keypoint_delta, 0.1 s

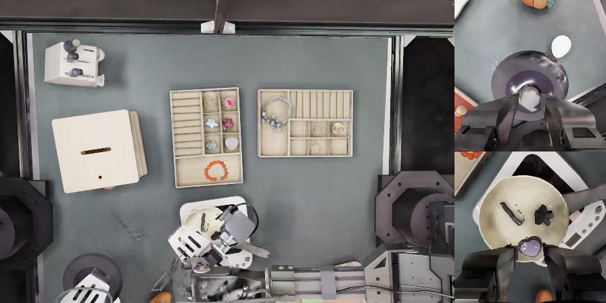R 1 778 -261, 1 100 -5, 73 -4 -68, 29. L -215 720 -320, -1 100 0, -57 -1 -82, 25. Camera 868, 7 99 -7, 100 -7 0

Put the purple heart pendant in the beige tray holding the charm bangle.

R500485498512498480471501519 L500500500514500521486500479
